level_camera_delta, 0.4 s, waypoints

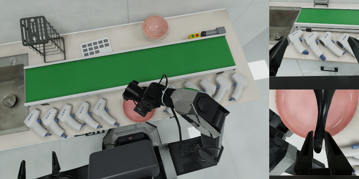R 49 767 117, -4 100 4, 55 -1 84, 15. L -356 653 -104, -27 19 94, 96 0 28, 106. Camera 855, 0 97 25, 100 0 0

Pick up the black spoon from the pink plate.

R491511475501565498485 L500500500
